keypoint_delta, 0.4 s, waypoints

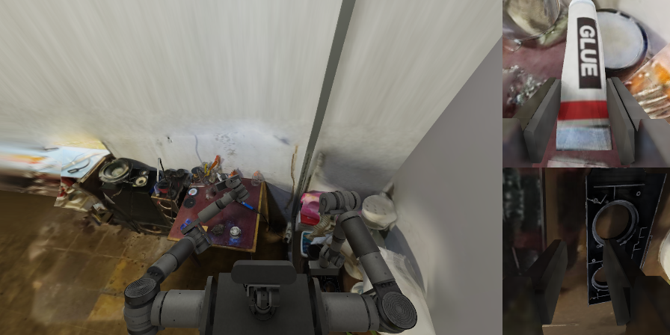R 379 1339 316, 17 97 -16, 98 -18 -5, 21. L -200 1067 799, -33 74 58, 87 0 49, 27. Camera 1470, -2 76 65, 100 2 0

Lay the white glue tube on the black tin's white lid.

R500500500496501501505499500 L502500506491500496503500502
